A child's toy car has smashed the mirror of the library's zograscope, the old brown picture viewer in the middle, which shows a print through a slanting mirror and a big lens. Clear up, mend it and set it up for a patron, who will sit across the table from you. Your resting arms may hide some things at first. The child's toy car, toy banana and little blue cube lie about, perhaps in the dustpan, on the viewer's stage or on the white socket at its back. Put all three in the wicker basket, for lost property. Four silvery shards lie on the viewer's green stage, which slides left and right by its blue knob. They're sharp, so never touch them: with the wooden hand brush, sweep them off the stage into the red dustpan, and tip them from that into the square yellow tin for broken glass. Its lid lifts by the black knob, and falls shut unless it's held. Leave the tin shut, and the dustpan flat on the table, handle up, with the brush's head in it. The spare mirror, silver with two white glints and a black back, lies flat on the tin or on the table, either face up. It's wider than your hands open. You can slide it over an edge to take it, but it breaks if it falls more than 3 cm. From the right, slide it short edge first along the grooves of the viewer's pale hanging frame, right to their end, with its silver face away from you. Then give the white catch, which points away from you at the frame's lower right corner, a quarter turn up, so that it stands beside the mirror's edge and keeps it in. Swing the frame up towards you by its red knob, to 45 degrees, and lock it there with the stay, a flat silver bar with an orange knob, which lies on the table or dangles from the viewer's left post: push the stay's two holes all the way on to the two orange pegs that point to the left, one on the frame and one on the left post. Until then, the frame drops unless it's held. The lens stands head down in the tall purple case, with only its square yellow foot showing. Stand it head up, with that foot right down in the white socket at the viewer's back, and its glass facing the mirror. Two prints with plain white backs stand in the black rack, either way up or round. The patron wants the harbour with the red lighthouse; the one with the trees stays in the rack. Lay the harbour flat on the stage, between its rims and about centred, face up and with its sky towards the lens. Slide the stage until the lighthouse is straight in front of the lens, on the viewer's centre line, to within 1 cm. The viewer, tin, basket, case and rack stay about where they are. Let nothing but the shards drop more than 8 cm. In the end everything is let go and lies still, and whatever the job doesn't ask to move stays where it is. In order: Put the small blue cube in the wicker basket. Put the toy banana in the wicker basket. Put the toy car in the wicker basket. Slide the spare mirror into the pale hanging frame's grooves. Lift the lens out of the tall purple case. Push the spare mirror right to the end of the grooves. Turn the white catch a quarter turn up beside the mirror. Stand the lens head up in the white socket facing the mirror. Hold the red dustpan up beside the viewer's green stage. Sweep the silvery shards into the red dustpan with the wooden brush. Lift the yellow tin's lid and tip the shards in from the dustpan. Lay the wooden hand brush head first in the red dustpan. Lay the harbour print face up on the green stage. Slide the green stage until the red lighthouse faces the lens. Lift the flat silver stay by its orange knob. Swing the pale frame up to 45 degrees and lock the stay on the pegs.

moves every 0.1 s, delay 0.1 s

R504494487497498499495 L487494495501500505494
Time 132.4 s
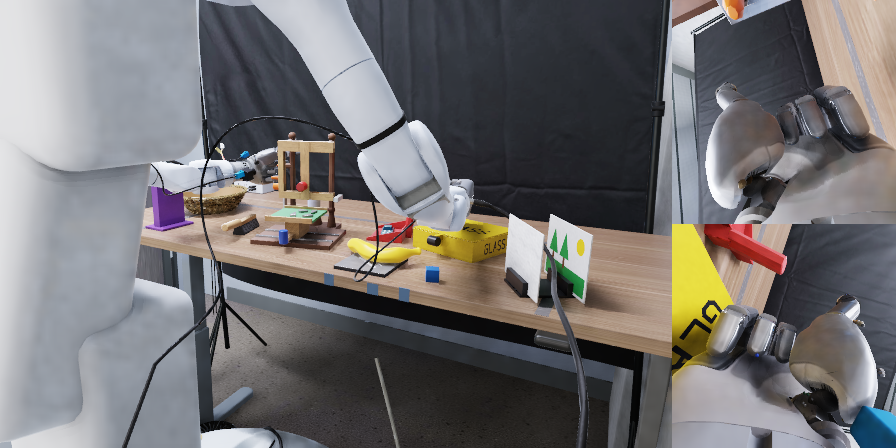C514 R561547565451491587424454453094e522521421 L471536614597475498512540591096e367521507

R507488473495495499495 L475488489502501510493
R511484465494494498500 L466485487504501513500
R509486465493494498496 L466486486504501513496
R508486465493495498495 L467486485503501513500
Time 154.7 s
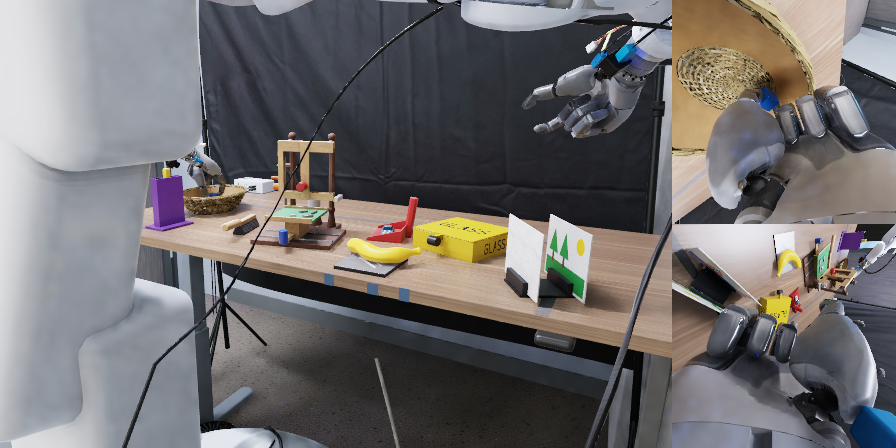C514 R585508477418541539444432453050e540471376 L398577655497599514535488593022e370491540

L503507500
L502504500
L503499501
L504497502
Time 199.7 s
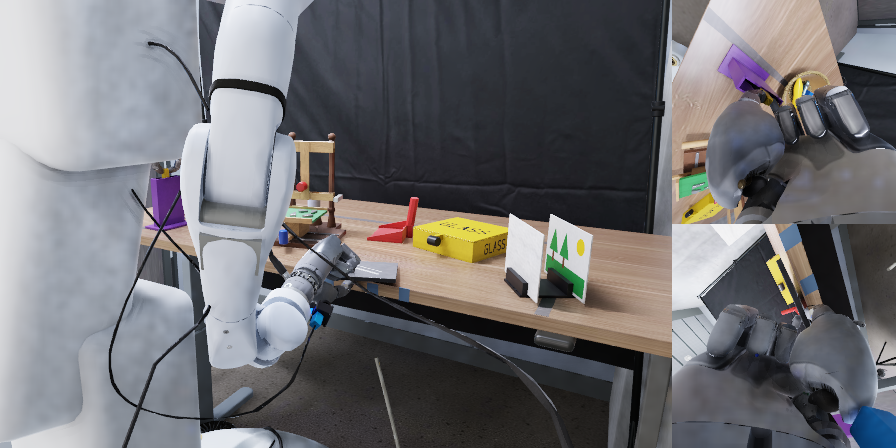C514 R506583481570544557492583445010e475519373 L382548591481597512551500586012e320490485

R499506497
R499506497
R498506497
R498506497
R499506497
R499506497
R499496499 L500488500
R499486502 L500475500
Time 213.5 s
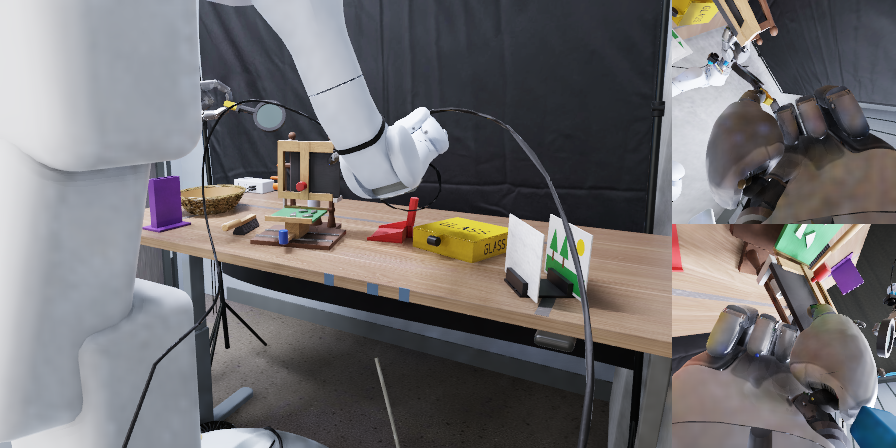C514 R496537566420559516477494403015e515523439 L433503563595530510524411539012e338513486

hold
R512499497500500500507
R523499494500500500507
R524500495496500501508
R518500496493500502505
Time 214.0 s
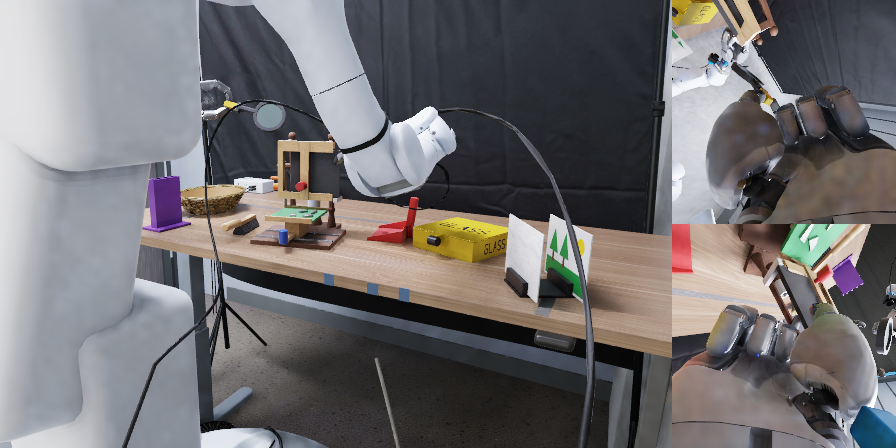C514 R501537564420558514477493403022e517521439 L433503563595530510524411539012e338513486

R512499497490499504506
R511500497488499504500
R510501497487500504507
R509502496486500505505
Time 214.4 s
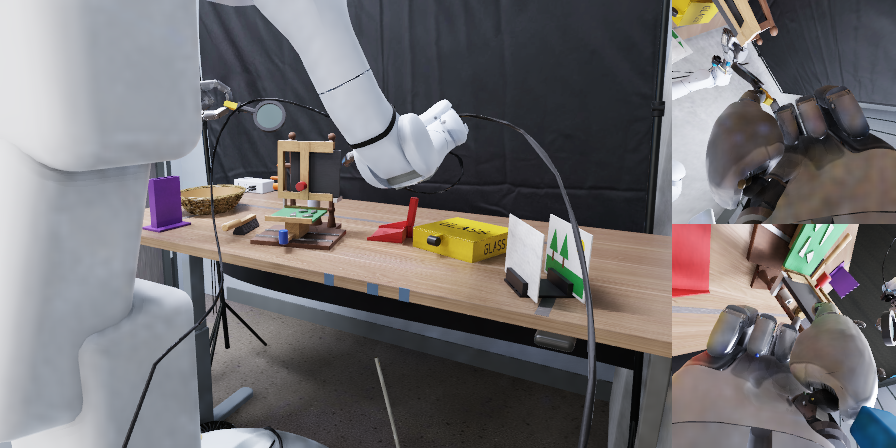C514 R506538563417556505479477405029e521519442 L433503563595530510524411539012e338513486

R507504494484501506508
R506505493483501507506e518486503
R501505493484502507508e518487500
R500508494485502504506
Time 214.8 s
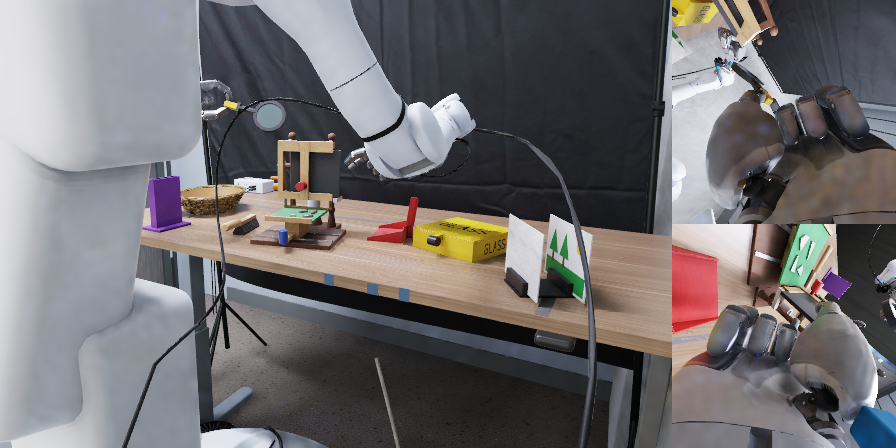C514 R508539560412547494481454413038e525515444 L433503563595530510524411539012e338513486

R496505495489501503500
R494501498493502503500
R494501499494503503500e508495496
R492502499494503503500e509495495
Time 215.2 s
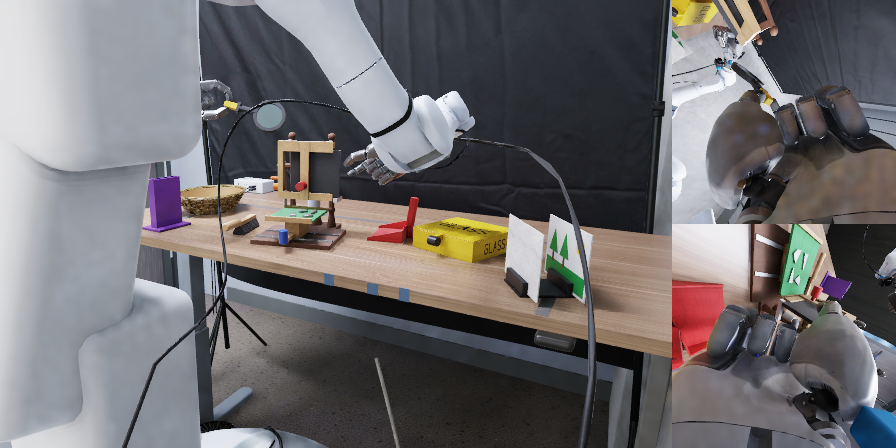C514 R507541559409541491481441421041e527513445 L433503563595530510524411539012e338513486

R493505498493502502500
R494502500496501502500
R497500500
R498499500e504498498
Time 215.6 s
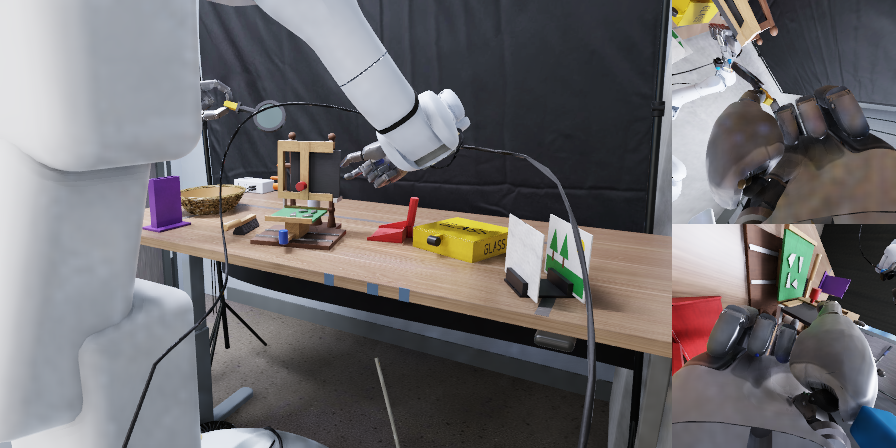C514 R505542558408538491480435426041e529512444 L433503563595530510524411539012e338513486

Re504498498
hold
hold
hold
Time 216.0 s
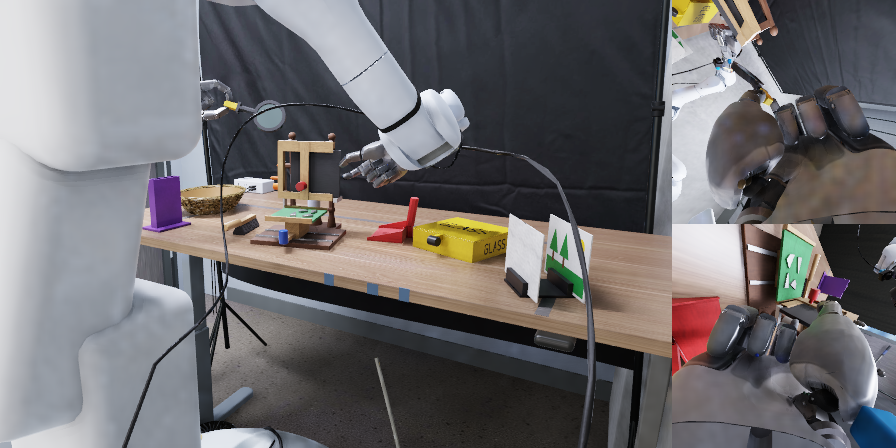C514 R504542558408538491481435426041e530511444 L433503563595530510524411539012e338513486

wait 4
R498500501
R495500502
R495499502501500499500
R493499502
R492501501e504498497
